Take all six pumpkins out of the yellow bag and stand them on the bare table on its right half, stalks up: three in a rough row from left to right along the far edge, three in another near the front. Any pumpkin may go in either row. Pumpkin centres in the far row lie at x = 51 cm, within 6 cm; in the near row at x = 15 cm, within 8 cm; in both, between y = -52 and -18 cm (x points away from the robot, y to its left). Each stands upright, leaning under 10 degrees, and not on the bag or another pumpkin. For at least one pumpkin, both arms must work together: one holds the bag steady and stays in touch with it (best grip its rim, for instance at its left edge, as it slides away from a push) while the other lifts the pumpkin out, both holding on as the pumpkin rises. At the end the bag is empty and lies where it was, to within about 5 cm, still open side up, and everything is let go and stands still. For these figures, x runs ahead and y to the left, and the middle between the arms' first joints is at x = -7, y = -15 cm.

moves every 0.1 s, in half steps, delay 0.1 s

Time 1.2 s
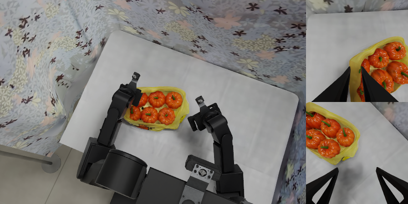C573 R543794325473587541585501553094e584790239 L479795351524585547590499455027e429778264

R374508509507488501500 L450504481479504514500e426444521
R395508504507498507500 L458508480482508513500
R395510493506496511500e462500511 L472510483486504509500
R433512496505498507500e495496514 L481512482489502506500e455458513
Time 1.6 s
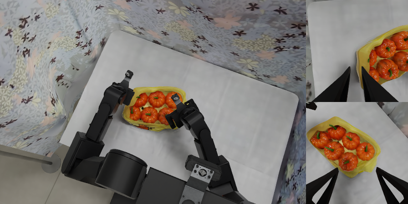C573 R521793328468582547583501555094e578788246 L471794349519591537589500454027e418770268

R466516493503496500500 L487510485492502503500e451450517
R494514500 L484506488496504510500
R503512500e510498507 L498506490
R504510498e510498507 L507508487
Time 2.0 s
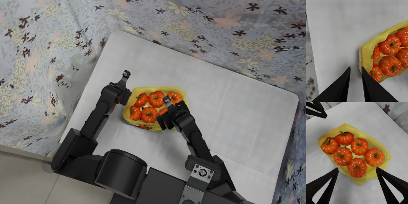C573 R516794327466581548583501556094e577788247 L468794349518592535589500454027e413765270

R507510498 L505508488
R511510500 L504508490
R511512500 L504508490
R507508501 L502506491
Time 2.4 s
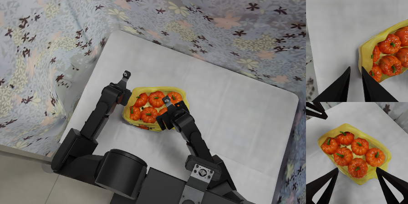C573 R516794327466581548582501557094e577788247 L468795348517592534589500454027e413765269

R504504501 L503504494
L503502497
hold
hold
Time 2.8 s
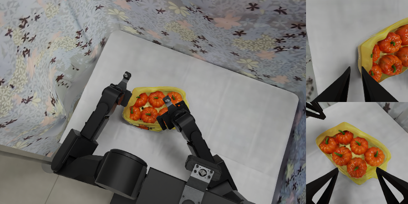C573 R517795328467581548582500557094e578788247 L469796347517593534589500454027e413765269

hold
R500516497 L501518499
R500532497499498499500 L503538497
R502562491e527500492 L502566491e494494497
R501582490499496499500e532500489 L497584492494496500500e494496497
R504588487497496494500 L490578490492498503500
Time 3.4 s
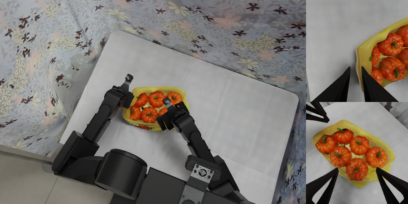C573 R516803327465580549581500558094e581788247 L472805346520592535588499453027e414766268

R504578493 L483562501496496504500
R495558493 L486540503
R498552490 L494532497
R498540487 L496518499
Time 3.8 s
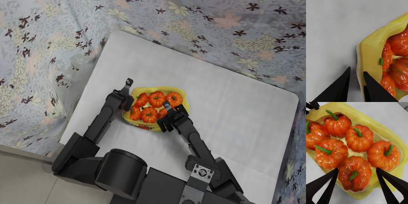C573 R517814328466580549581499558094e584788246 L470813347518592535589500454027e414766267

R500530489e510498501 L493510502
R497516492497500500471e509498502 L494506500499500501473
R498510493499498499471 L496506502499500501473e495494506
R499498501500500500483 L496504502499500501486
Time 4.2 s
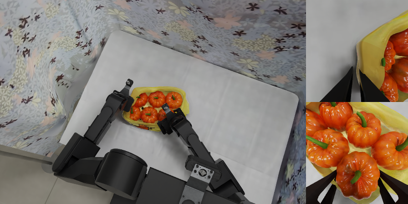C573 R517818326466582547581500558077e585788245 L470814347517592534589500455001e414766267

R499498501500500500490
R499498501501500501490
R499498501501500501490
R500484500 L500500500
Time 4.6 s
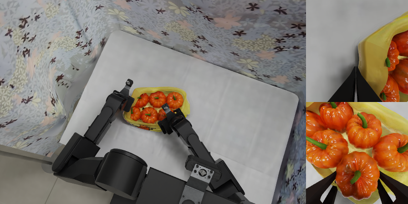C573 R517818326466582547581500558077e585788245 L470814347517592534589500454001e414766267

R503470500 L500496500
R504438498
R506408500
R510402504507500504490
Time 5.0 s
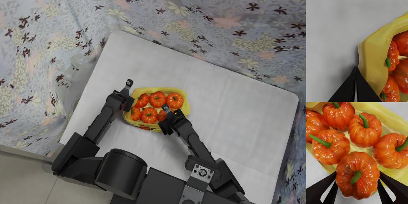C573 R518812324467584544580500559077e585788246 L470814347517592534589500454001e414766267

R517414502507502504490
R515442498506502505490e525490512
R514460499504500504490e527490512
R511478502
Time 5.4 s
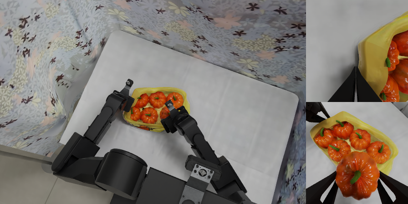C573 R522801325467583546582501558077e587787247 L470814346517593534589500454001e414766268

R494486497
R490490496
R490490496
R491490495
R490490496
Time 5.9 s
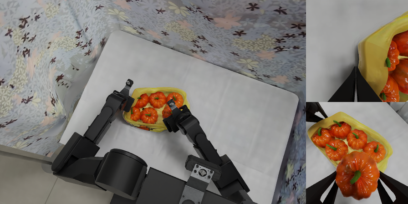C573 R522800325467582546581500558077e589786248 L470814346517593533589500454001e414766268

R493492496
R494496497
R496498499
hold
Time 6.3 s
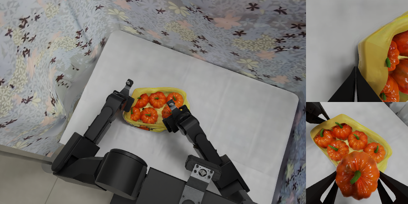C573 R521799325466582547581500559077e590786247 L470814346517593533589500454001e414766268

hold
R515500492501508501490
R532500483501514501490
R572504460500528500490
R610514446497542497490
R631514435499550499490
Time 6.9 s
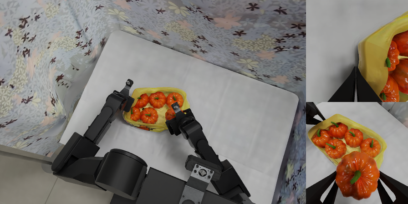C573 R532799319475582552590500543077e591788238 L470814346517593533589500454001e414766268

R631506435500552500490
R632504431500552500490
R636504432501554499490
R637504431501554499490
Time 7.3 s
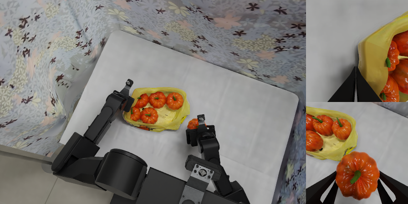C573 R557801306495582557600501508077e596789216 L470814346517593533589500454001e414766268

R635506431501552499490
R637504431500552497490
R639506429498554496490
R637504431500554494490
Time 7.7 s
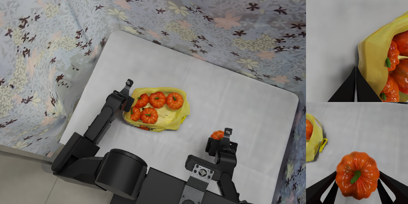C573 R582802293515582555596502471077e598786198 L470814346517593533589500454001e414766268

R636504430498552496490
R632510431498550496490
R629512434498548496490e496478442
R600536445497528497490
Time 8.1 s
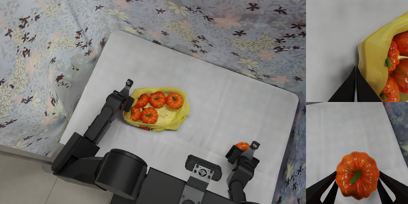C573 R605804280533582547581502441077e599782186 L470814346517593533589500454001e414766268

R578558457498512496490
R551572465491504495490
R534572475490504496490
R517552488496502499490
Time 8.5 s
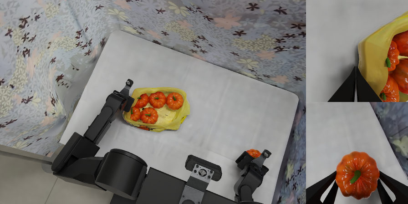C573 R614813277535581547578502438077e600779179 L470814346517593533589500454001e414766268

R512540487496504499490
R512524487496504499525
R508516491496504499525
R507510493497504500518
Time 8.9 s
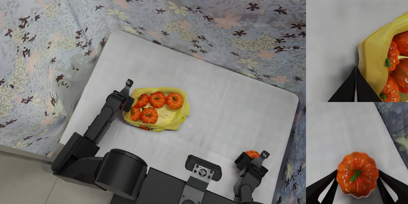C573 R615817276536581546578501438097e599779179 L470814346517593533589500454001e414766268

R507510493
R507510493
R507510493
R505508494
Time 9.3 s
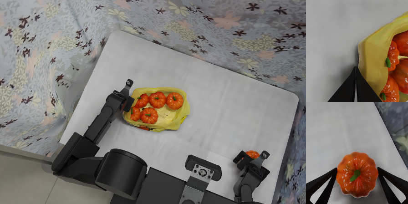C573 R615818276536581546578501437099e599779179 L470814346517593533589500454001e414766268

R504504496
R503502497
hold
hold
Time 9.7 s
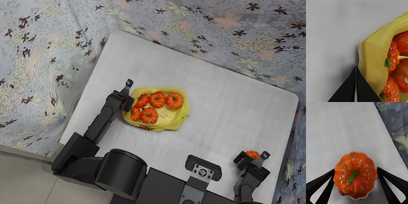C573 R615818275536582545577501436099e599779178 L470814346517593533589500454001e414766268

R496480502
R493458505
R489408515504498498496
R487366523507496498495
R449382564513472498500
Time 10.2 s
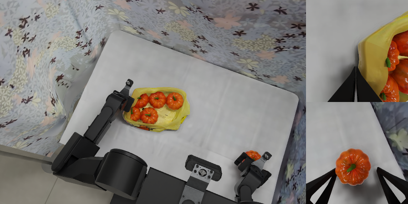C573 R614808272536585538575498434095e600780182 L470814346517593533589500454001e414766268

R415418598514450497500
R385464601506442500500
R385482601504444498500
R379492601503444500500
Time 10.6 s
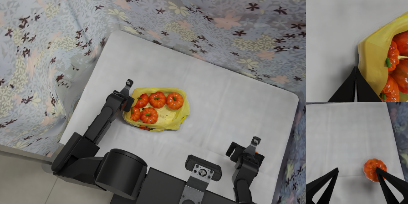C573 R595798291520582554594500465094e604783196 L470814346517593533589500454001e414766268

R377500601501444501500
R379502601501446501500
R382502601501446499500e491512619
R381502599501446499500
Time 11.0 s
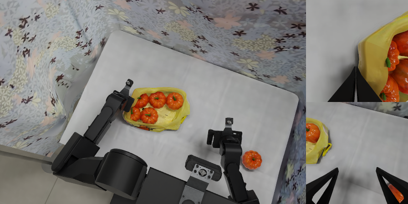C573 R571798310497582558600500504094e604786217 L470814346517593533589500454001e414766268

R382502598500446500500
R385502598500446497500
R389502599501448496500
R392504593500450497500
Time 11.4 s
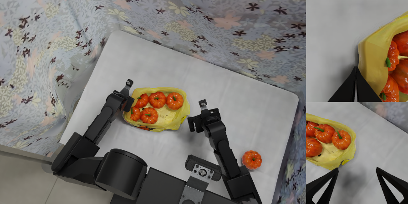C573 R547797329475581553591501542094e601784241 L470814346517593533589500454001e414766268

R397508588498454496500
R421508574498462496500
R434508559498468496500
R461510540498480496500
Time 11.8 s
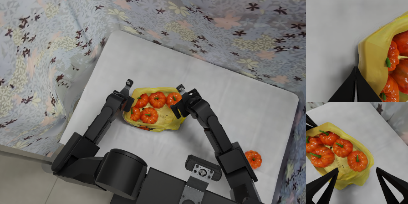C573 R528797343460581544575501566094e596778261 L470814346517593533589500454001e414766268

R474508528498488496500
R488506513498492496500e505480530
R495502506e509484519
R502498504
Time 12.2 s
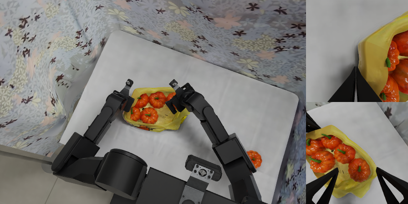C573 R524798347458582540571501571094e595775268 L470814346517593533589500454001e414766268

R506500503
R506500500
R506500500
R504498501
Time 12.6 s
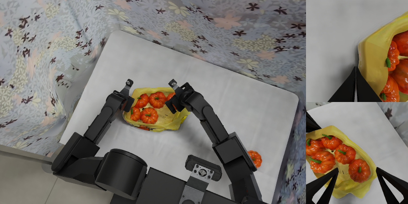C573 R524799347459582540571501571094e595774269 L470814346517593533589500454001e414766268

R506498503
R506500500
R506502500
R504502498
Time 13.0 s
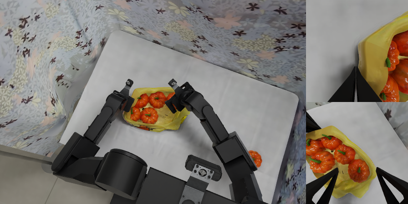C573 R524798347459582541571500571094e595773269 L470814346517593533589500454001e414766268

hold
hold
hold
R504522498
R510542498
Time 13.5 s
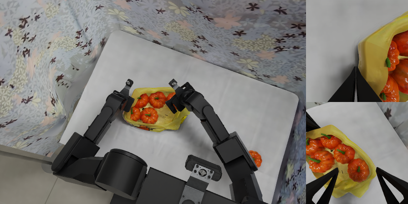C573 R524798347458581542570500571094e596773269 L470814346517593533589500454001e414766268

R515572495
R517592497
R508592488494502497500
R505582486493502499500
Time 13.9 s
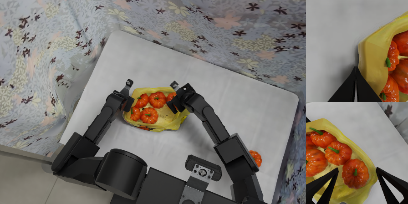C573 R526810348459580543571499571094e596774268 L470814346517593533589500454001e414766268

R502554491
R505538494
R500522494497500497471
R498516493497500497471
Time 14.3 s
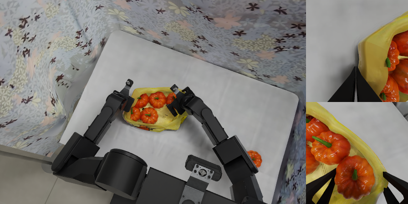C573 R527816348459581542571499571082e596775267 L470814346517593533589500454001e414766268

R497512494499500499484
R497510494499500499490
R495510493499500499490
R495510493499500499490
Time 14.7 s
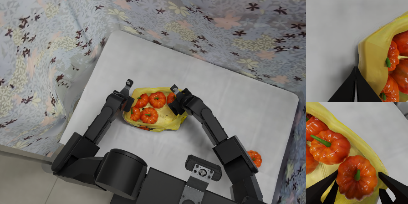C573 R527816348459581542571499571076e596775267 L470814346517593533589500454001e414766268

R495496493
R497480494
R501446496
R506416500
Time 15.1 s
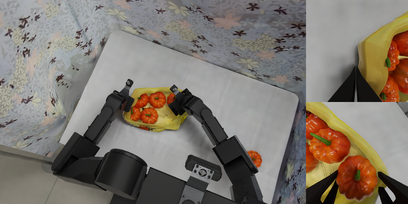C573 R527816346462584539571500571076e596775267 L470814346517593533589500454001e414766268

R512404508507500507490
R522412512509500505490
R526434513507502501490
R520446516509502502490
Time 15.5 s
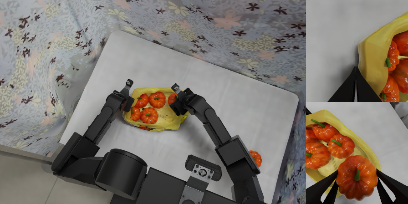C573 R529804345460583538570501571076e598774266 L470814346517593533589500454001e414766268

R510462512506500503490
R509474511
R508476512
R508478512
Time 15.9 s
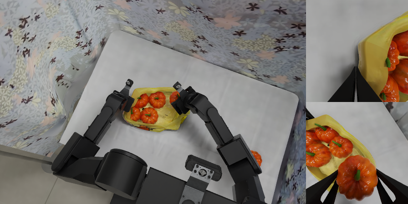C573 R530802345460583539570501571076e599774267 L470814346517593533589500454001e414766268

R509478511
R509478511
R506482508
R502490504
